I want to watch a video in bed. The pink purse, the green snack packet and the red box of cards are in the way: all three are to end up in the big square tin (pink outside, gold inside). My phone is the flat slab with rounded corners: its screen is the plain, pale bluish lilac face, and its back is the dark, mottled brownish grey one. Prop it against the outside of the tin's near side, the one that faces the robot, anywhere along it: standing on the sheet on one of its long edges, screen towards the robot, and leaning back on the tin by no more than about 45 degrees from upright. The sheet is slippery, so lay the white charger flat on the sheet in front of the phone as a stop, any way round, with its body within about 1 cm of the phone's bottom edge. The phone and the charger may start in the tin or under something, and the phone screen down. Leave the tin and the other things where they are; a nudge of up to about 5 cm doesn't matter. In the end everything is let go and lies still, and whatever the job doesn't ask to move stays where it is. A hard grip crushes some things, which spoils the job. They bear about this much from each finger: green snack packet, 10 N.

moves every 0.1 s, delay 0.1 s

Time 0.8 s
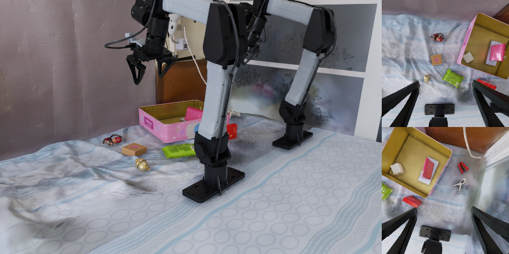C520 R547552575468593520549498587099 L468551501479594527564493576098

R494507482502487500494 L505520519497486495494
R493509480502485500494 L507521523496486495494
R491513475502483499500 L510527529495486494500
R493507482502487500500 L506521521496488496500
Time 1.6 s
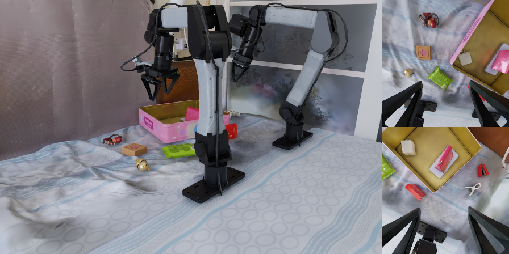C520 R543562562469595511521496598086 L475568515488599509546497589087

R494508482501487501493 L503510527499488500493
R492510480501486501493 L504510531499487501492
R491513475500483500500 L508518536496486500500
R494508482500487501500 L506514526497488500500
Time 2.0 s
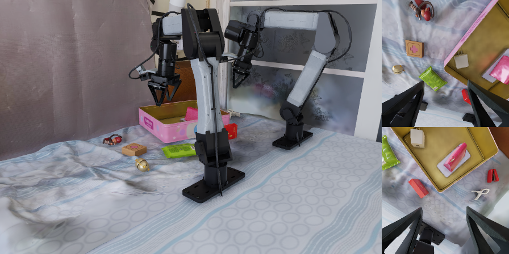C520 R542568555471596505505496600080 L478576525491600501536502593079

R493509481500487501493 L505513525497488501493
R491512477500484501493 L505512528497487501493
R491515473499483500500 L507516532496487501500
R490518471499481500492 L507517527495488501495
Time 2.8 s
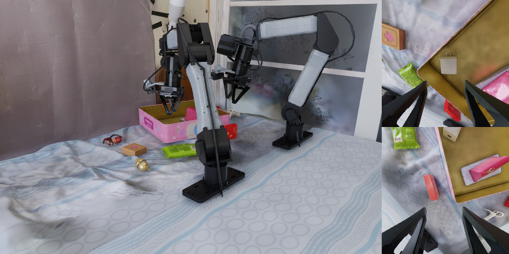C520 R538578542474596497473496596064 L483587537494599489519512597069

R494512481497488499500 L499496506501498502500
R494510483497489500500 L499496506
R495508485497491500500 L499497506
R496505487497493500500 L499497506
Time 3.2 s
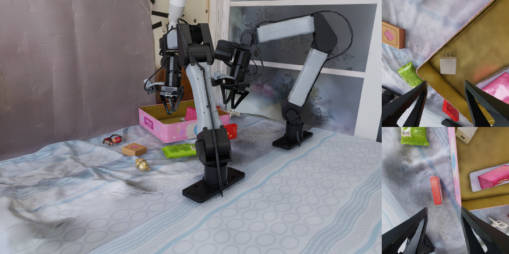C520 R536582537476597494463497593060 L483587538494599489517512598069

R496504488497494501500 L499498504
R495505489497494501500 L499499502
R495505488498493500500
R496505488498493500500
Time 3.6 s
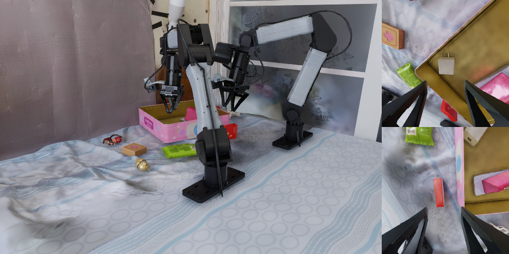C520 R536584535477597492458497591060 L483586539493599490517512598069

R497504490498495501500
R498502493497497501500
R498500494497498501500
R497499494497498501500
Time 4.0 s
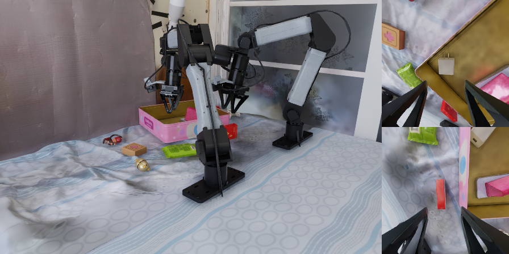C520 R535585534478597491455498589060 L483586539492599489516512598069

R497499494
R497499495
R498499496
R498499497
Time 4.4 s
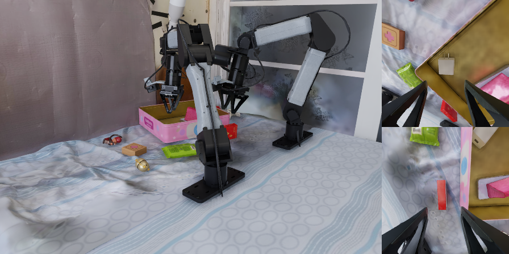C520 R535585533478597490454499589060 L483586539492599489516512598069

R498499498
hold
hold
hold
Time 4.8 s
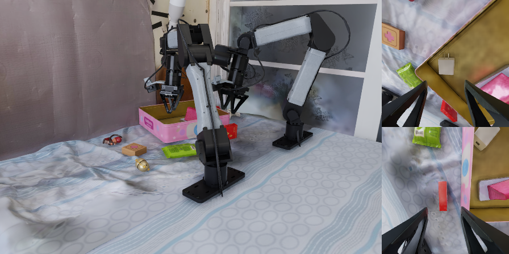C520 R535585533477597488453500588060 L483586539492599489516512598069

hold
R499503500 L501504500
R500507499 L501508500
R501518498 L503518498
R504528497 L504527496
R506533497 L505531492
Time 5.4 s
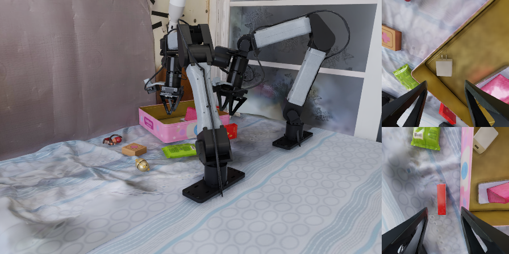C520 R533588532475596488452498588060 L483589540492599491517510598069

R506535497500501497500 L504529491
R506524498500501497500 L504519492
R506522498500502497500 L503516492
R504520499500502498500 L502515494
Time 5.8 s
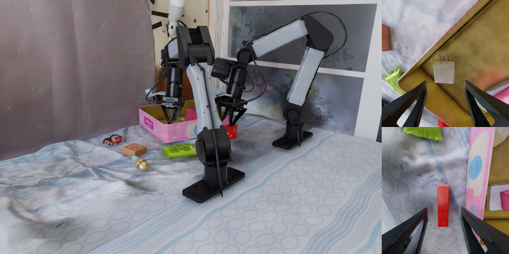C520 R533597531475596488450498587060 L483598539492599490517511598069

R505518500500503497500 L502514493
R506516500500503496500 L502514492
R503514500500503498500 L502514493
R504514501501503498500 L502515492
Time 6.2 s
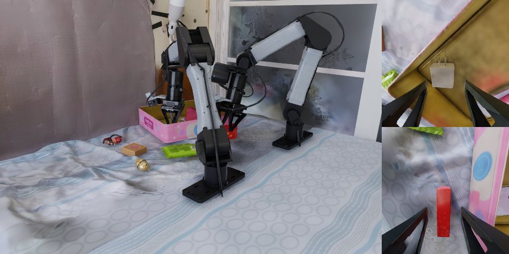C520 R533602530475596488450498587060 L483601539492599490517511598069

R505512501501503497500 L502514492
R505509501501503497500 L501514493
R504508502501503498500 L501514493
R505507503501503498500 L501512492
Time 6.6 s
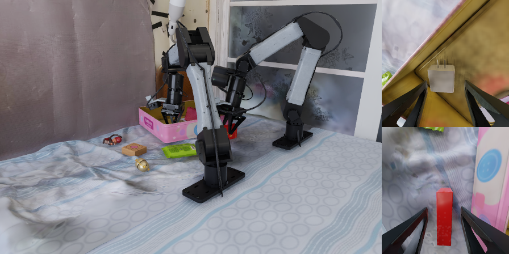C520 R533604530475596487450499587060 L483603539492599491517510598069

R505506503501503497500 L501513491
R505505503501503497500 L501513492
R504504503501503498500 L501512492
R504503503501503498500 L501510492
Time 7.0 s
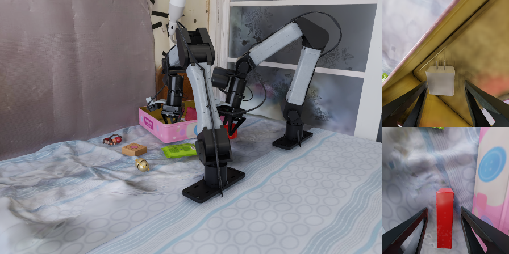C520 R533605530476596487450499587060 L483605539492599491517510598069

R504503503501503498500 L501509492
R504503503501503498500 L501508492
R504503503 L501508492
R503502502 L501508492
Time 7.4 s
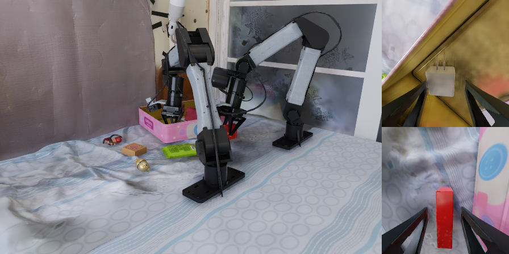C520 R533605530477596488452499588060 L483606539492599491517511598069

R502501501 L501506494
L500503497
L500502497
L500501497
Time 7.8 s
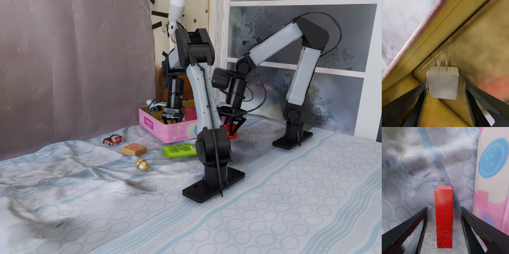C520 R534606530477597489453499588060 L484607538492599490517512598069

L500501498
hold
hold
R500500500500500500460 L501500500500499500460
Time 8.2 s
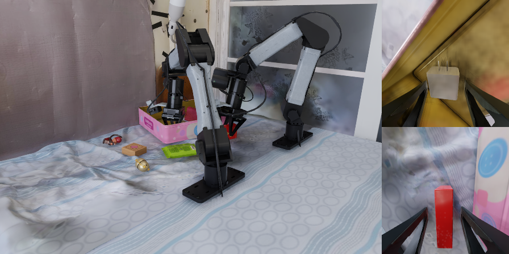C520 R534606530477597489453499588060 L484607537492599489517512598069

R500500500500500500460 L500500500500499500460
R500500500500500500463 L500499500500499500460
R500500500500500500478 L500499500500500500460
R500500500500500500479 L500499501501500500460
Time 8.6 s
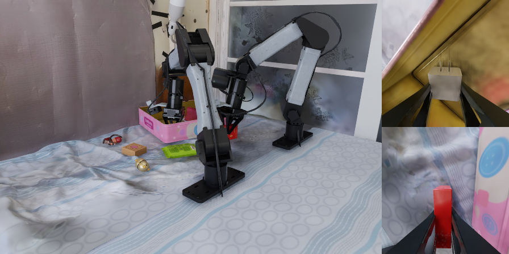C520 R534606530477597489453499588022 L484607537492599489517512598048

R500500500500500500479
R500500500500500500479
L501493503
L501488505
L501474512
L499461521503501501490
L498467523505501501490
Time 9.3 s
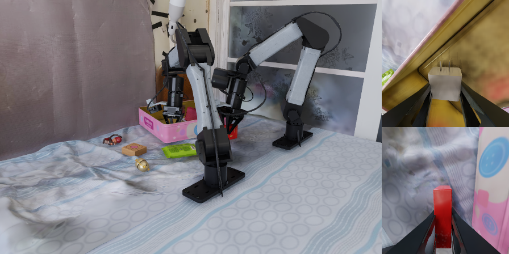C520 R534606530477597489453499588022 L484604536494599485516516597048

L500469521506506501490
L502469516504510500490
L502467512504517499490
L501467509505524498490
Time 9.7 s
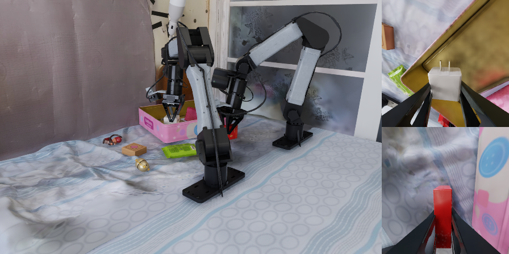C520 R534606530477597489453499588022 L484594540493599487519514597048

L501470500504528497490
L501468496505531497490
L500464491507532498490
L501464484508532498490
